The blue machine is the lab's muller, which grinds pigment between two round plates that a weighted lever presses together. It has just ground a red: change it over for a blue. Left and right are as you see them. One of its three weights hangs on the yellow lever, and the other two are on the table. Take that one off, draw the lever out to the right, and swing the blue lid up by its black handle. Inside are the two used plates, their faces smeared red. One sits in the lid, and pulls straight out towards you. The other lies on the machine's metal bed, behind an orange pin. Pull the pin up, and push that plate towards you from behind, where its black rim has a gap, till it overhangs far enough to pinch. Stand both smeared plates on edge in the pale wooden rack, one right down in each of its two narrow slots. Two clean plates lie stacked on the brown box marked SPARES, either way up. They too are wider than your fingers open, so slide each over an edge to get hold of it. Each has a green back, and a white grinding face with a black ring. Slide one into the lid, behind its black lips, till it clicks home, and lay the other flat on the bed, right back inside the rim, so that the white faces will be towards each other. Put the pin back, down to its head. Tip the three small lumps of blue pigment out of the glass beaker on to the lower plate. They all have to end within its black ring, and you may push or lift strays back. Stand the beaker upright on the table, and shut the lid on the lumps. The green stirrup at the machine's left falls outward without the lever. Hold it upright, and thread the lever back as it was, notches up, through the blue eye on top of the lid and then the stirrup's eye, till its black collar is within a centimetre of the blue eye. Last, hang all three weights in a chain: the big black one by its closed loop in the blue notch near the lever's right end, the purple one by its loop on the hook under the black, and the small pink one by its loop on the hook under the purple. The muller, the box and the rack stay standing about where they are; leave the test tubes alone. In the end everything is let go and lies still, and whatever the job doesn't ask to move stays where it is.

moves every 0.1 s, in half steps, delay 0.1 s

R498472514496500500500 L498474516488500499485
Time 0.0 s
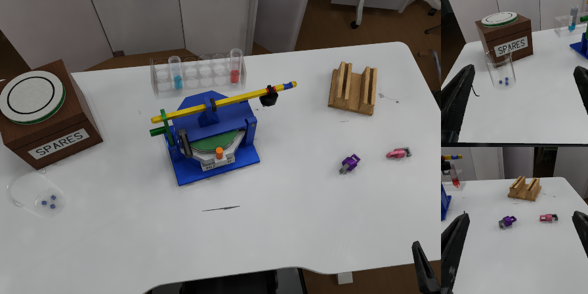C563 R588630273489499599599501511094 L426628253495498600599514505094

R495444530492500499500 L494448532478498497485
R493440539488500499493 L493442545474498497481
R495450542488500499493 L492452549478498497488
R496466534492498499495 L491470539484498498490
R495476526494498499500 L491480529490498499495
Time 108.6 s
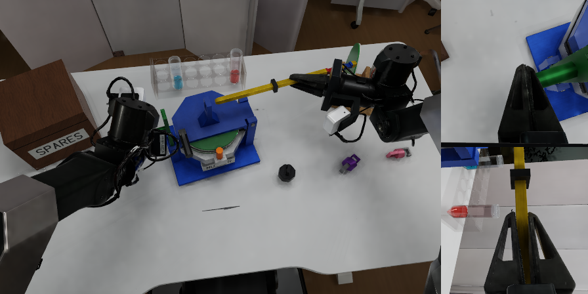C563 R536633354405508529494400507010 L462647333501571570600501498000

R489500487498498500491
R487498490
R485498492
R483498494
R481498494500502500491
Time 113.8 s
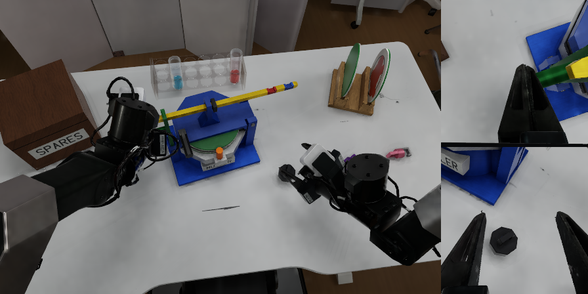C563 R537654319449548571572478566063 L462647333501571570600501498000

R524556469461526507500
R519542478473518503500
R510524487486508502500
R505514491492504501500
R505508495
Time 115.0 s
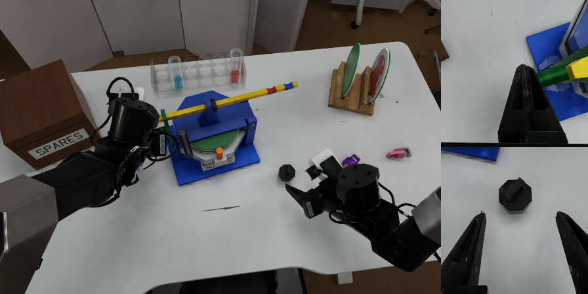C563 R542665313458563565584500554063 L462647333501571570600501498000

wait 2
R486516514500498500494
R470534529500496498494
R466544536500496498491
R466540536500496500494
R479524526
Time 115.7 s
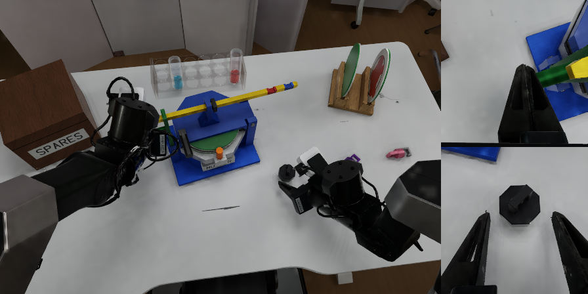C563 R538672317458565564583499556054 L462647333501571570600501498000

R486510514
R493498507502500502460
R493494505504500502460
R496496504502500502462
R496496504502498502465
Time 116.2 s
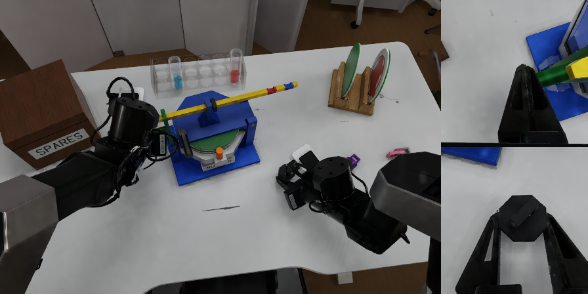C563 R536674319458565563583499556036 L462647333501571570600501498000

R498496504502500500465
R496496504502500500465
R498496502
R498496502
R502472502500498500490
R506448503498496498490
R511438527498478496490
R515442558498462496490
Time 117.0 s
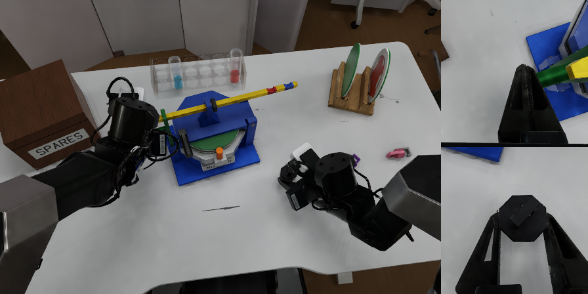C563 R536671318456569558579499561036 L462647333501571570600501498000

R528444588498468498490
R528436602500472502490
R524428607505476507490
R522428605505480507490
R517432597505484507490
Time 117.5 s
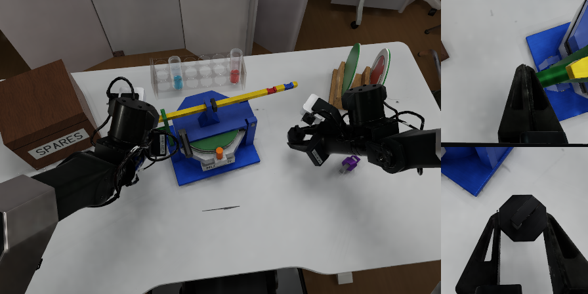C563 R541658337441570540556500583036 L462647333501571570600501498000

R513432592505486509490
R511444576505488509490
R511454564505492507490
R498468534504496504490
R486474514
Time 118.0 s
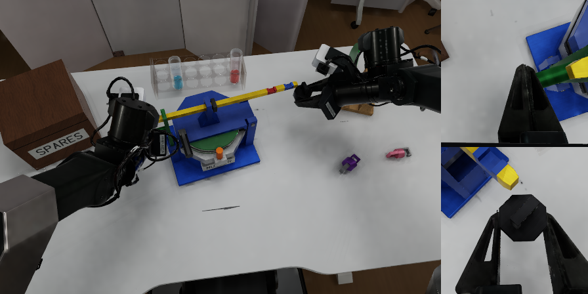C563 R543646354433566534547501588036 L462647333501571570600501498000

R486480502
R486482498
R494488499
R498490500
R500490502
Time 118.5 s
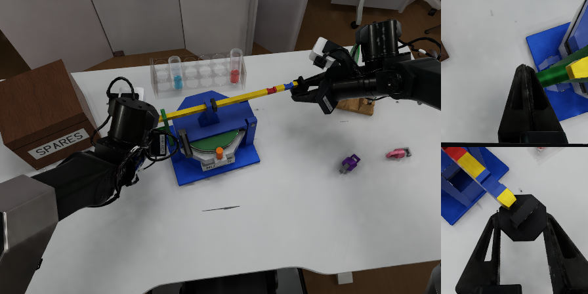C563 R541643355432566534546502589036 L462647333501571570600501498000

R500490502
R500490502
R500492500
R500494500
hold
hold
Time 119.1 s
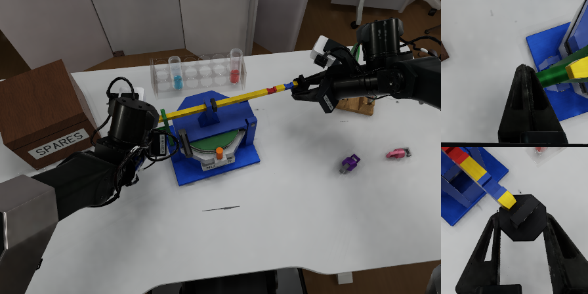C563 R541642355432565535546501589036 L462647333501571570600501498000

hold
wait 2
R496502496
R493504491
R493506489
R491506489
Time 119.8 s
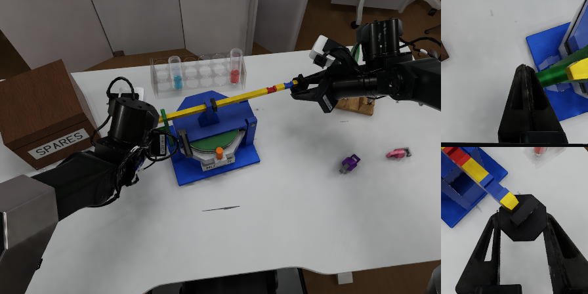C563 R540642355432565536546500589036 L462647333501571570600501498000

R487504490
R485502492
R485502492498498498490
R491504493
R489502495
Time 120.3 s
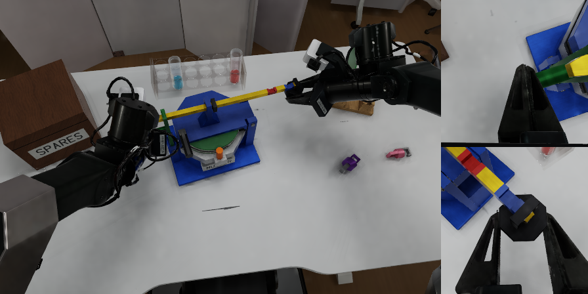C563 R537642353433565534546501589036 L462647333501571570600501498000

R487502494
R485500494
R489502495
R493504495
R495504495
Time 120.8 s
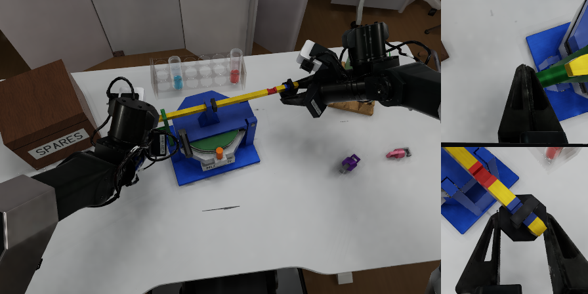C563 R534642352433565535546500589036 L462647333501571570600501498000

R496508498
R500514500
R504518502
R504518500
R502516500
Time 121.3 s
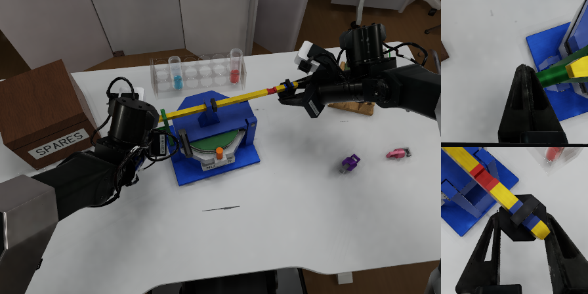C563 R534643353432565535546500589036 L462647333501571570600501498000

R502514500
R502514500
R502512500
R502510498
R502508498
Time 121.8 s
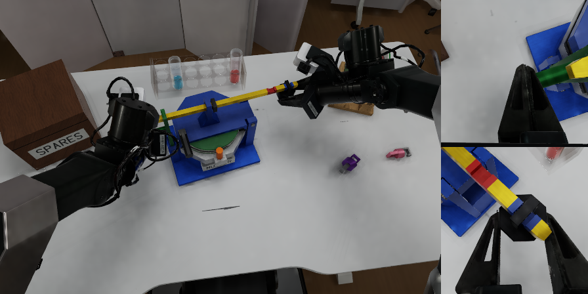C563 R533644353432565535546500589036 L462647333501571570600501498000

R502508498
R502508498
R502506500
R502506500
R502506498
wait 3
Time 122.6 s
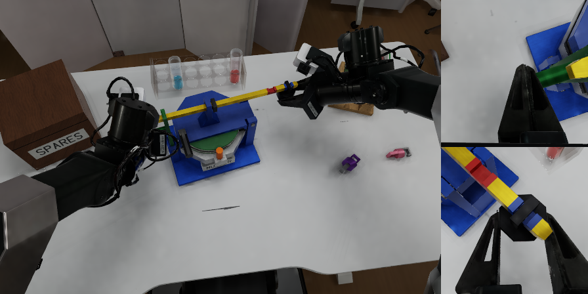C563 R534644353432565535546500589036 L462647333501571570600501498000

R502502500500500502514
R502502498500500502513
R502502498500502500511
hold
R513484491500500500506
R530472483500500500506
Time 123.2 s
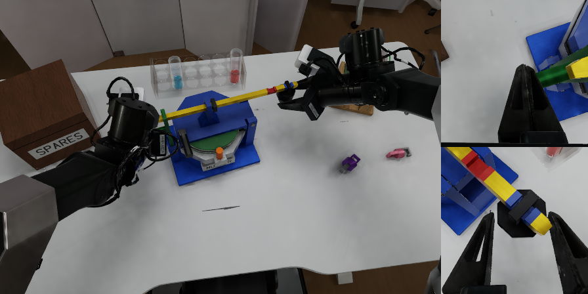C563 R534645353432565535546500589049 L462647333501571570600501498000

R553470474492512501500
R568478466484524500500
R563504465466542496500
R552522470455554493500
R543532473453556492500
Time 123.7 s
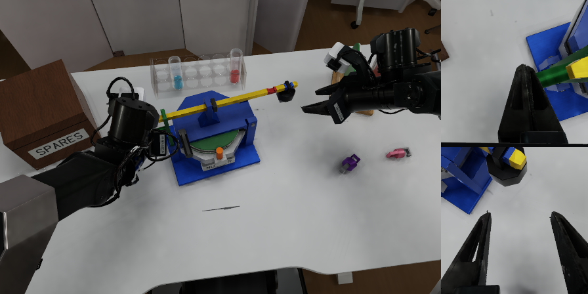C563 R548642346441572537565514575053 L462647333501571570600501498000

R545536475450558494500
R543534475450560494500
R543532477453558492500
R543532479453558492500
R545534479450558494500
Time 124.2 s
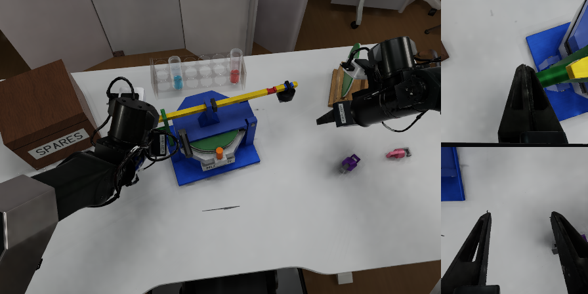C563 R559651339463590525593533518053 L462647333501571570600501498000

R545534479450558494500
R547534479451560492500
R545534479451560492500
R545534479450558494500
R541532481456552495500
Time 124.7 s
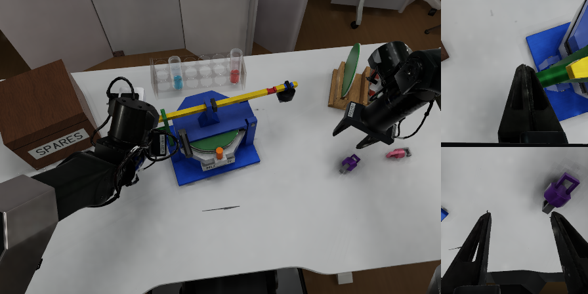C563 R570659332475597498586522454053 L462647333501571570600501498000

R536530482460548495500
R527520489470536496500
R521516494478524497500
R510508499490514499500
R504504500496506500500
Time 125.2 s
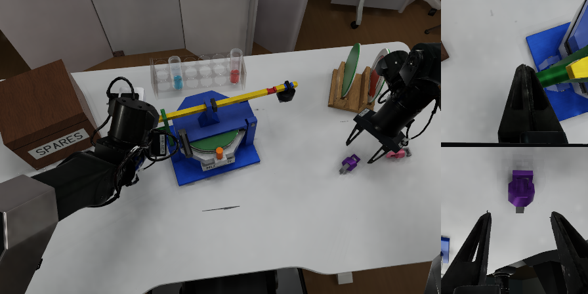C563 R577664328475594479566501425053 L462647333501571570600501498000

hold
hold
hold
hold
R492514497
R487528488
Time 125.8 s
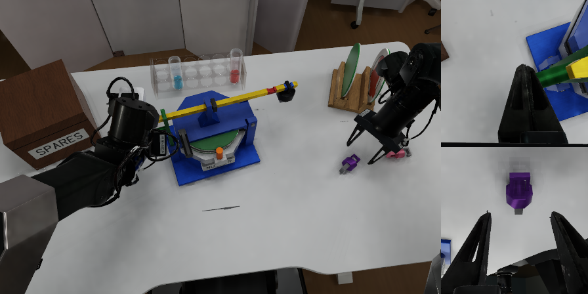C563 R577665328474594479565500424053 L462647333501571570600501498000

R484540480498500500495
R480542478496498500495
R482540480496498500493
R484540480
R490528483
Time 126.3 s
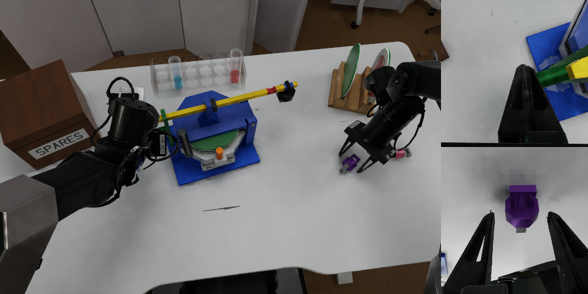C563 R574674325474594479564500423046 L462647333501571570600501498000

R493516487
R497506494498500500460
R496504496498500500460
R498504496498500500470
R498504496498500500472
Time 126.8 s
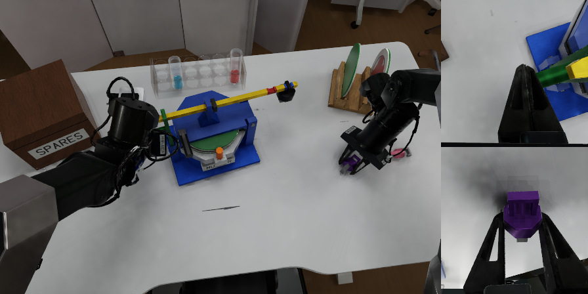C563 R573676324474594478564500423029 L462647333501571570600501498000

R498504496498500500472
R498504496498498500472
R498502496
R498502496
R497476508508494501490
R496450516516490502490
R491456527536474506490
R486472537553460508490
R485488528556458507490
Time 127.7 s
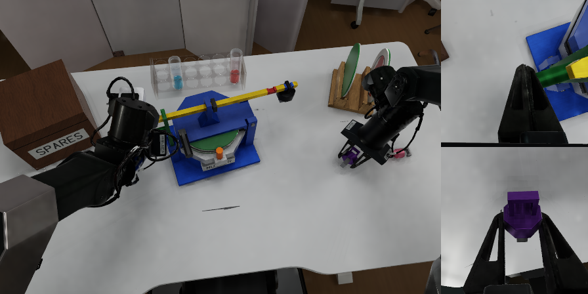C563 R571672327474596490574513434029 L462647333501571570600501498000

R483492522551458508490
R485490526553458508490
R487490529553458508490
R485490526553458508490
R485490528553460508490
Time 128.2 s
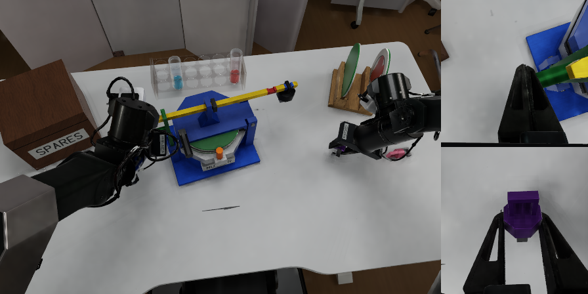C563 R567671334465591521590539482029 L462647333501571570600501498000

R487492527553460508490
R487494527551458508490
R489494527551458508490
R488496531553460508490
R489498529551460508490
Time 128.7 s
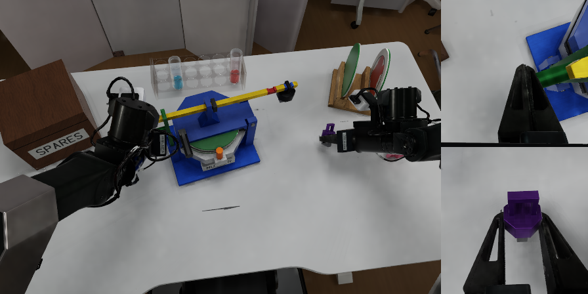C563 R561670341445572542583541538029 L462647333501571570600501498000

R489498527551460508490
R488494531551460508490
R488494533553460508490
R490494533549462508490
R492492533547464508490
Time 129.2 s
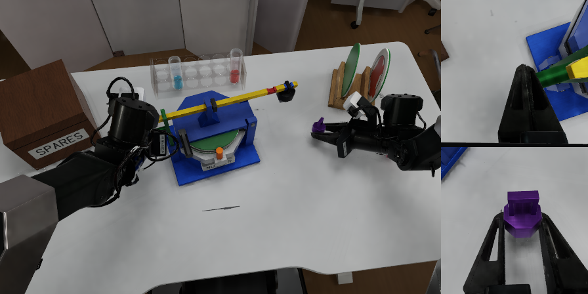C563 R556670346423547543556519580029 L462647333501571570600501498000

R495498528538474504490
R499504524528484503490
R500512514514492502490
R505518509506498501490
R503510506
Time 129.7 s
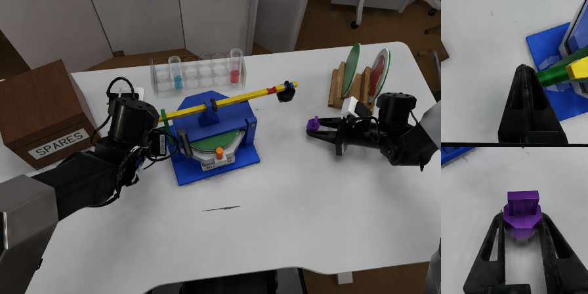C563 R554674350414535537540502592029 L462647333501571570600501498000

R505504509
R505502507502502500517
R505500507502502500517
R505500505500502498514
R505496507
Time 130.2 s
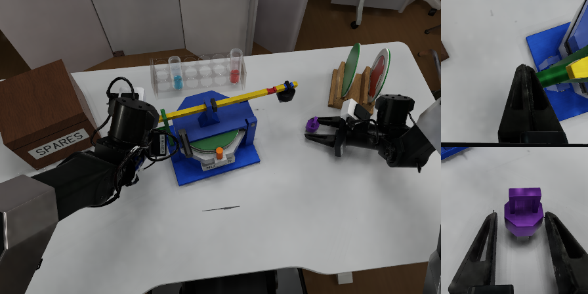C563 R554675350413534537539501592043 L462647333501571570600501498000

R505494507
R505492509
R503494506
R502494504
hold
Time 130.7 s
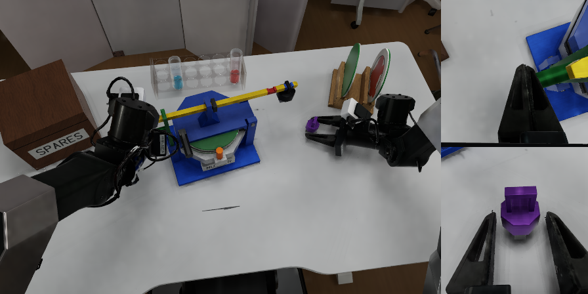C563 R555675350414534537540501592044 L462647333501571570600501498000

R519488492502500500511
R538478484502502500511
R539474478496522498507
R527480473491542495500
R506484462489556493500
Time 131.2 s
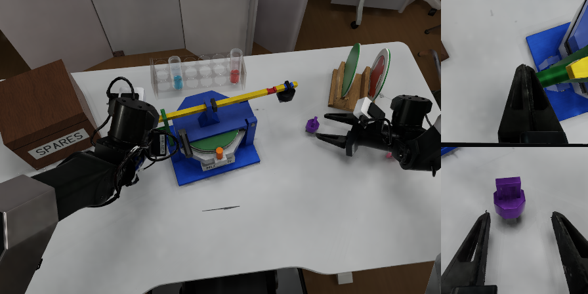C563 R562671349420536547551500586055 L462647333501571570600501498000

R497486457489564491500
R483486458491560491500
R476488461489554491500
R474492467491538493500
R477492475495524495500
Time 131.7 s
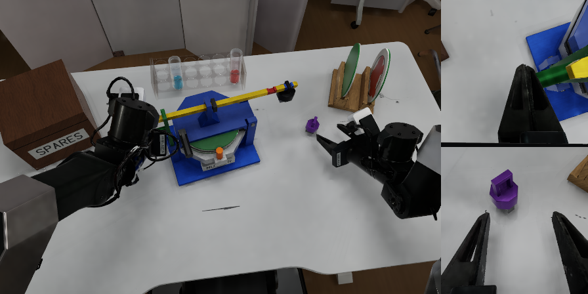C563 R562668343460547578589500546056 L462647333501571570600501498000

R486496484496514498500
R489500489
R495502493
R499504494
R498504496
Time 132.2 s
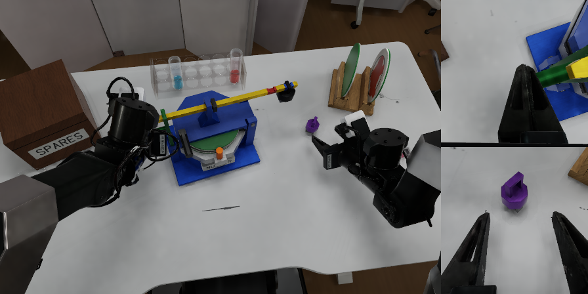C563 R560666341468549581593499537056 L462647333501571570600501498000

R498502496
R498502496
R498502496
hold
hold
hold
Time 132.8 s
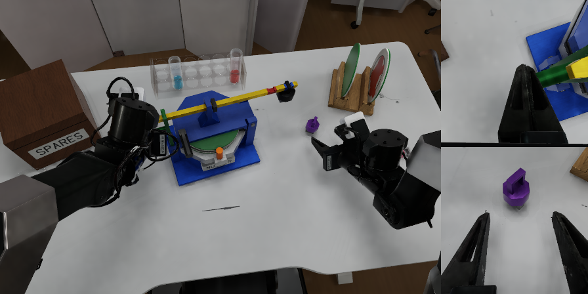C563 R560667341468549581593500537056 L462647333501571570600501498000

hold
R489516525500500500495
R476532550500498500495
R471540557500498500491
R474538553500498500493
R484522536
R492510519
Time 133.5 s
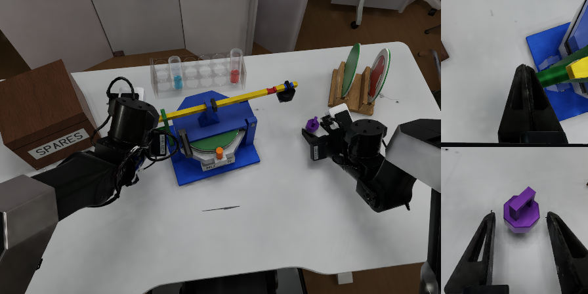C563 R555674350467550580592500538045 L462647333501571570600501498000

R497502508500498500460
R497498506502498500460
R500498504502500500469
R500498504502500500472
R500498504500500500472
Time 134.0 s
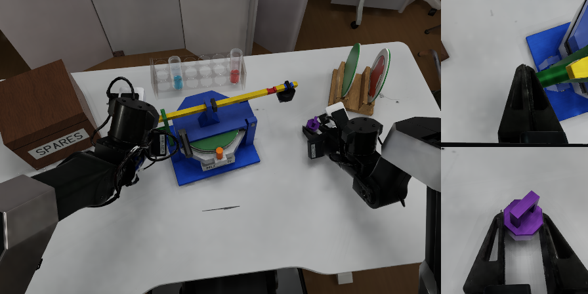C563 R555675351467550580592500538029 L462647333501571570600501498000

R498498502500500500472
R500498502
R500500502
R498468502502494500490
R496436502502490500490
R479424510504466502490
R461426520506442503490
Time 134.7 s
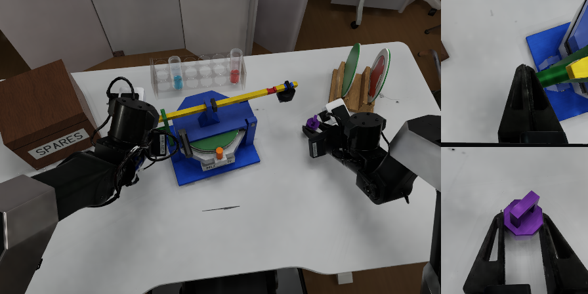C563 R553670350460552575588500547029 L462647333501571570600501498000

R463444522504438502490
R465452522502440502490
R469454523502450502490
R473460521502460502490
R477470511502476500490
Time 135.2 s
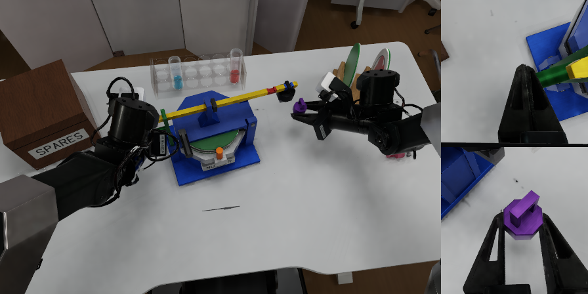C563 R543658353427551545553501585029 L462647333501571570600501498000

R477476505502488500490
R480484500
R484486498
R492492499
R498494500
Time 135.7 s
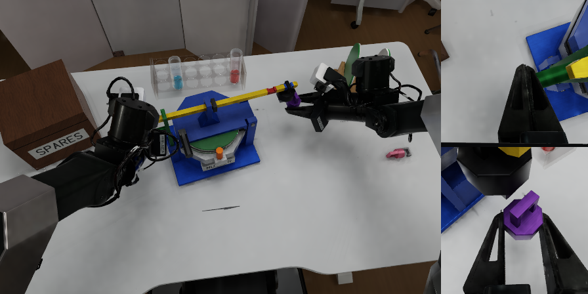C563 R539655354423551539545500589029 L462647333501571570600501498000

R498494500
R498494500
R498494500
R498494500
R500496500
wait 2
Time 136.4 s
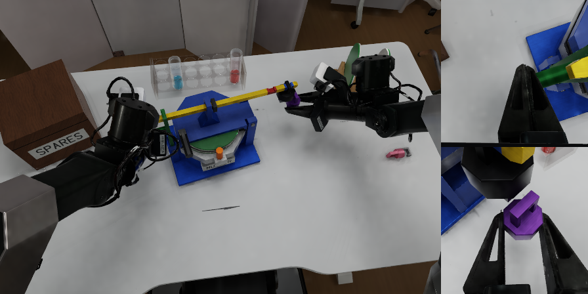C563 R539655354423551539545500589029 L462647333501571570600501498000

hold
R494504501
R488508503498502500490
R486508498
R489508495
R488506497
R488506499
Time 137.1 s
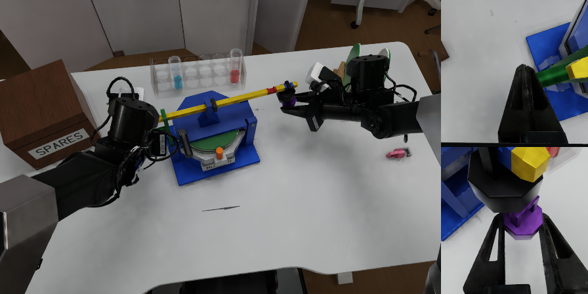C563 R536654354423550539546500589029 L462647333501571570600501498000

R485506494
R485506490
R487506490
R491504493
R498514498
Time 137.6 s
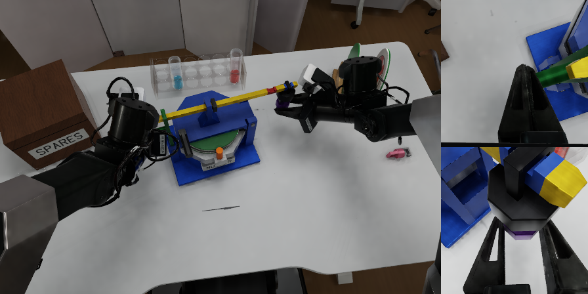C563 R533654353423550539546501589029 L462647333501571570600501498000

R504522500
R506522501
R504518498
R504512498
R504506498
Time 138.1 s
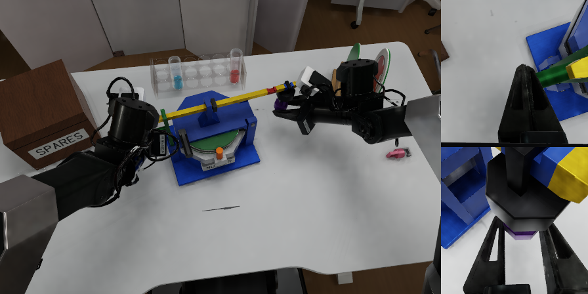C563 R532656353423550539545501589029 L462647333501571570600501498000

R504506498
R504506498
R502506498
R502506498
R502506498
R502504500
R500504500
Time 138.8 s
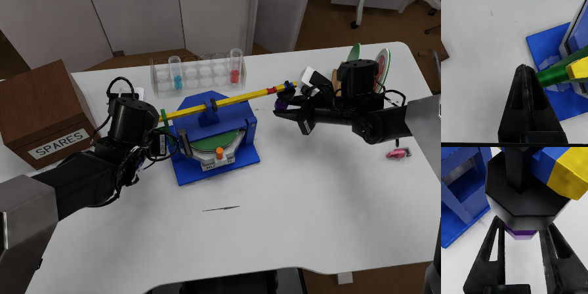C563 R532656353423550539546500589029 L462647333501571570600501498000

hold
R500500500502500500514
R500500500502500500513
R500502500500500500511
hold
R519492490502500500506
R541486481502500500506
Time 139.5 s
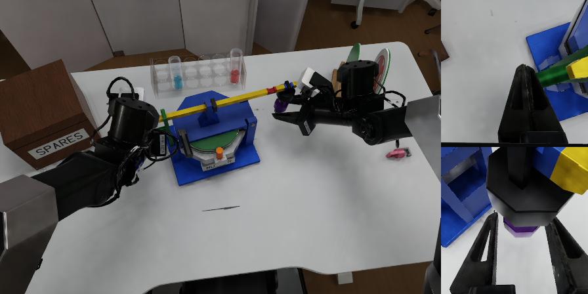C563 R533657353423550539545500589042 L462647333501571570600501498000

R564474473499498494500
R576468471498494486500
R579482475497490471500
R579498483495486459500
R589510482490482445500
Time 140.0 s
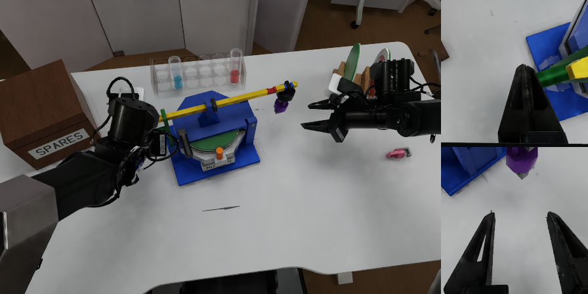C563 R549655345430563533538494592046 L462647333501571570600501498000

R599516481489480436500
R609518479488478432500
R616520475488474428500
R618520474487474426500
R616520473487474426500
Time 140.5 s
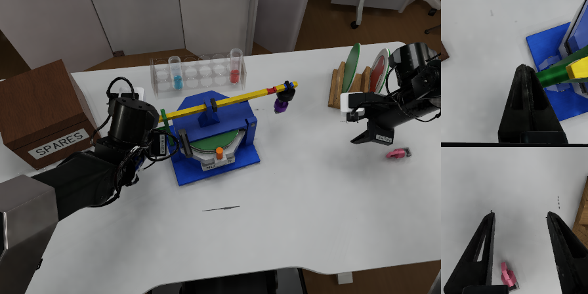C563 R577661339477596514510487599046 L462647333501571570600501498000

R604520476490476432500
R595518477491478439500
R569516478491484455500
R548512484494490469500
R525508493498494484500
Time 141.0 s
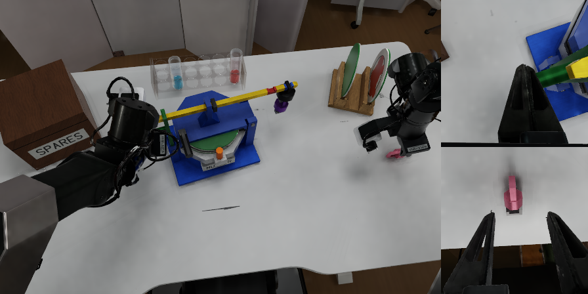C563 R601665333529596506486498599046 L462647333501571570600501498000

R511504495499498494500
R504500498
hold
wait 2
R510528501
R518554502
